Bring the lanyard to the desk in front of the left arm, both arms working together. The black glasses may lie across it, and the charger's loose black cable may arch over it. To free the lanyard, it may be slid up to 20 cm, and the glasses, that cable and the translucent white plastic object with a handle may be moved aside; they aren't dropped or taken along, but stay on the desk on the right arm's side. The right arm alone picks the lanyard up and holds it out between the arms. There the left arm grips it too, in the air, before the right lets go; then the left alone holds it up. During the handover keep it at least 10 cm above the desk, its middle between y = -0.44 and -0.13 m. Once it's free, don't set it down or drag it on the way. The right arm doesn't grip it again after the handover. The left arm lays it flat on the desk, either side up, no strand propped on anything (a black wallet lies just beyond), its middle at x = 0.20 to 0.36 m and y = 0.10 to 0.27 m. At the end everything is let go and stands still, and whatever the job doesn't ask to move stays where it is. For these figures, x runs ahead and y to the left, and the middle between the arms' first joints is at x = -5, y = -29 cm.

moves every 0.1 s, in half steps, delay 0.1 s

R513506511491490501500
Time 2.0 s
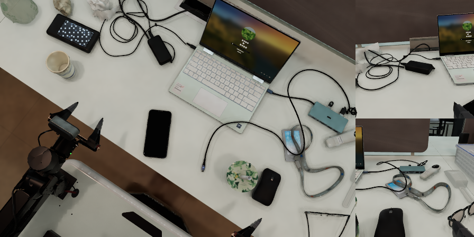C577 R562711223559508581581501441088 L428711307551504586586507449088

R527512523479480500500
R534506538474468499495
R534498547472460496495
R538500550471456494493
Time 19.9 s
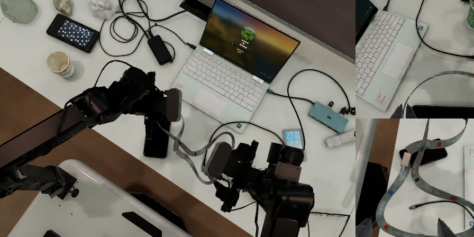C577 R518682264443577529546500589060 L491696305567573513494522403003

R496498498
R495498499
R495498499
R495500499
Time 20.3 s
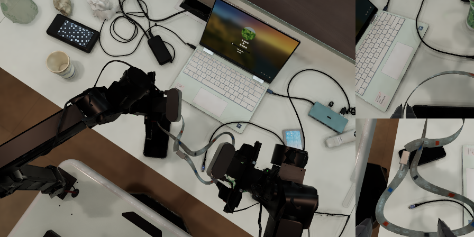C577 R519682264442576529546501589060 L491696305567573513494523403003

R495500499
hold
hold
hold
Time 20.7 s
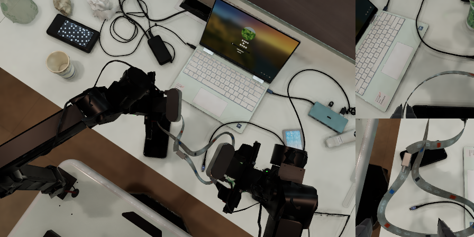C577 R518682264442576529546501589060 L491696305567573513494523403003

hold
L477504509499496498498
L456506519497494499498
L427508533497490499498
L411510538497490499498
L400516540498490501498
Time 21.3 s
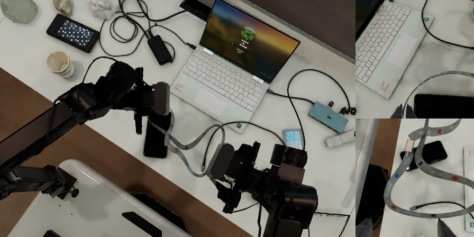C577 R518682264442576529546501589060 L479698311567573516501520402003

L399516541497490502498
L398516539496490500498
L398518539496490500498
L399518538496492500498
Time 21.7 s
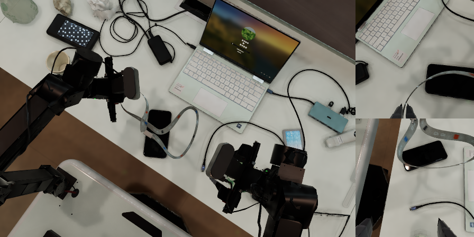C577 R518682264442576529546501589060 L458701320565573520510518402003

L401518537496492500498
L400520535496492500498
L400524535496492500498
L401526537496492500498
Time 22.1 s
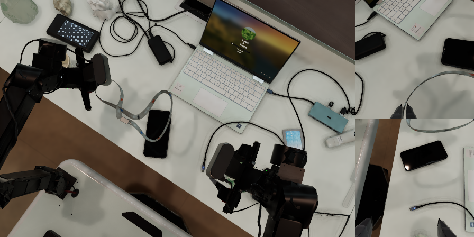C577 R518682264442576529546501589060 L438704329563574524518516403003

L401524537496492500498
L404524538497492499498
L404524538496490498498
L406526537496490498498
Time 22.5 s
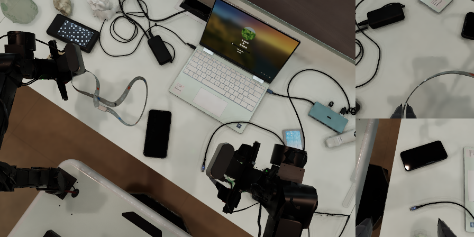C577 R518682264442576529546501589060 L418708338560575528527514405003

L406526537499490498498
L406526537499492498498
L404526538499490498498
L406528537498490497498
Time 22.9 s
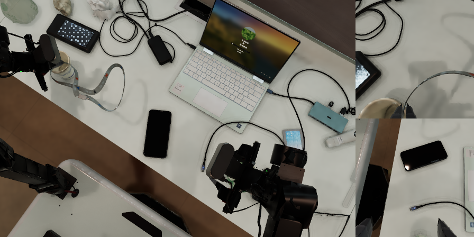C577 R518682264442576529546501589060 L399714346557575533535514407003

L408530537498490497498
L413530534498490497498
L421526532500492496498
L441518523500494496498
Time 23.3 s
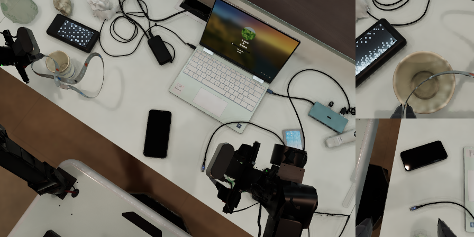C577 R518682264442576529546501589060 L380720354555575537542514410003

L458514515500494496498
L482506506
hold
L506498499
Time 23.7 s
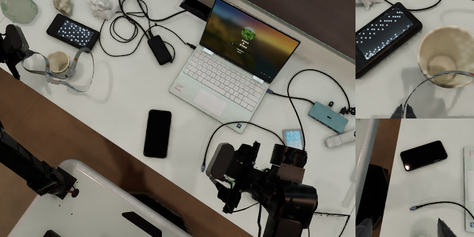C577 R518682264442576529546501589060 L374722356554575539544514411003

L506498499
L507498496
L505500497
L503500498
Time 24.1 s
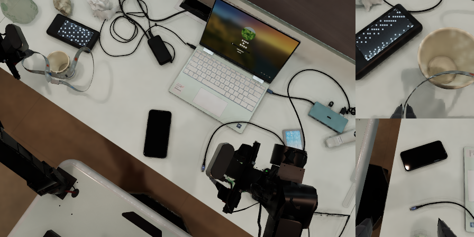C577 R518682264442576529546501589060 L374721356555574539544514411003

hold
hold
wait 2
L490502483498508501498
L478502466498514501498
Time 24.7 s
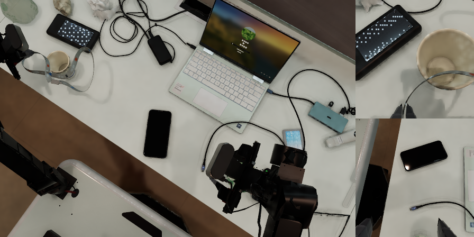C577 R518682264442576529546501589060 L375721356556574538543513411003

L471500459500516500498
L474498460503516501498
L489498477503512501498
L497498490500506500498
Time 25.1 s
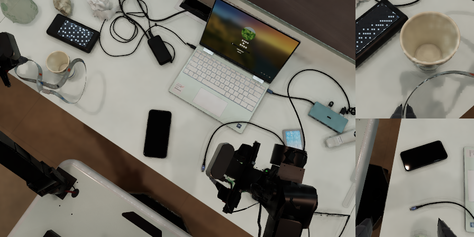C577 R518682264442576529546501589060 L370722349559574533536513407003

hold
hold
hold
hold
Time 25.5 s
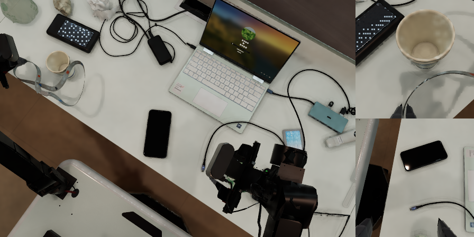C577 R518682264442576529546501589060 L370721349559574532535513407003

L501524502
L501550502
L503570505
L502576511
L501552509
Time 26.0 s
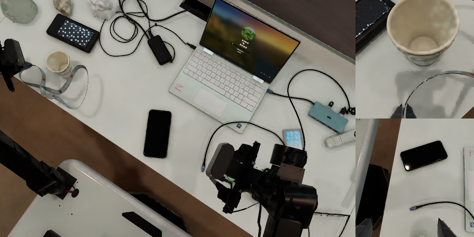C577 R518682264442576529546501589060 L371732349560574531534512407003

L501546509
L501542509
L502546508
L500530504
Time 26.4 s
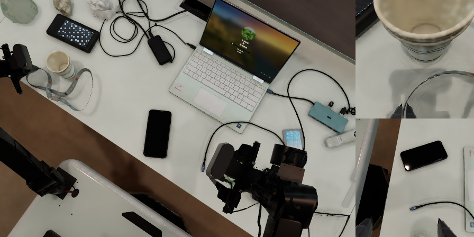C577 R518682264442576529546501589060 L371741350559574532534513407003

L500524504
L500522504
L502524503
L499522503
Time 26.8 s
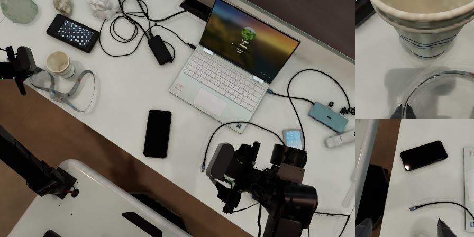C577 R518682264442576529546501589060 L372745351559574532534513407003

L499520503
L501518502
L501516502
L501516502
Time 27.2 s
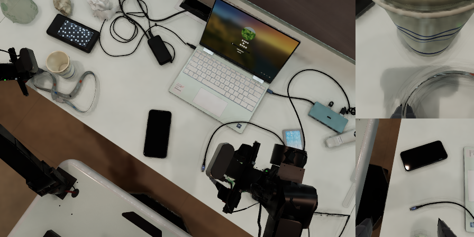C577 R518682264442576529546501589060 L372748351559574532534513407003

L501512502
L501506502
hold
hold
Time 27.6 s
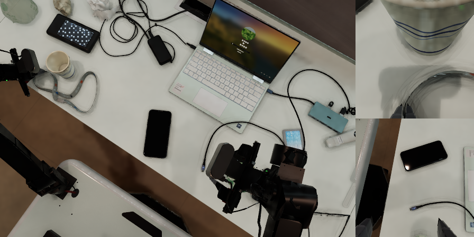C577 R518682264442576529546501589060 L372749351559574532534513407003

hold
L500502500500500500528
L499502498500500500528
L499502498500500500519
hold
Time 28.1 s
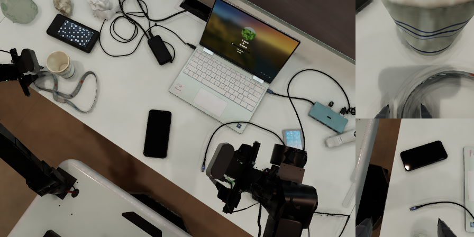C577 R518682264442576529546501589060 L372749351559574532534513407029

hold
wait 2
L496476498
L491452496
L489414493
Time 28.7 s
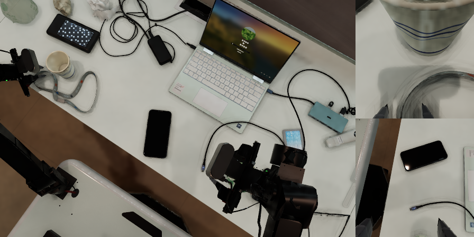C577 R518682264442576529546501589060 L371747351560574532534512407029

L491390492
L498382489
L505386488
L505392488
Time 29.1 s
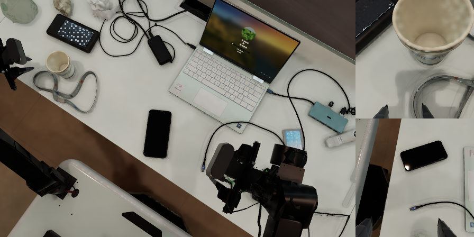C577 R518682264442576529546501589060 L370726351559574533534514407029

L505396488
L503436489
L504472491
L501494495
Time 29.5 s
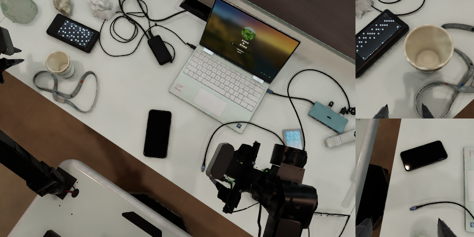C577 R518682264442576529546501589060 L371714350559574532534513407029

L499496498
L499496498
L499496498
L499496498
L499496498
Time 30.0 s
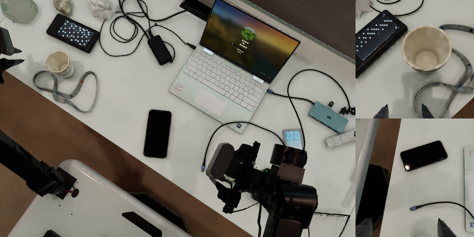C577 R518682264442576529546501589060 L371714350560574532534513407029

hold
hold
hold
hold
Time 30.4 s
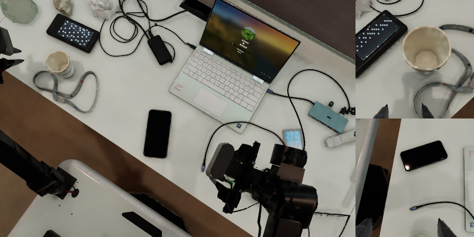C577 R518682264442576529546501589060 L371713350560574532534513407029

hold
hold
hold
hold
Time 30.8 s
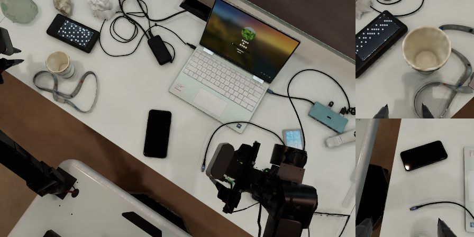C577 R518682264442576529546501589060 L371713349559574532534513407029

hold
hold
hold
hold
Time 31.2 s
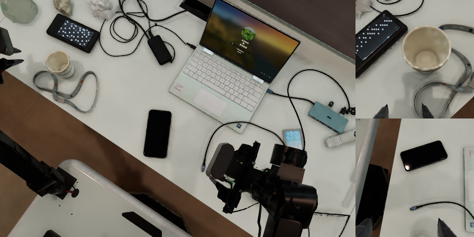C577 R518682264442576529546501589060 L371713349559574532534513407029

done
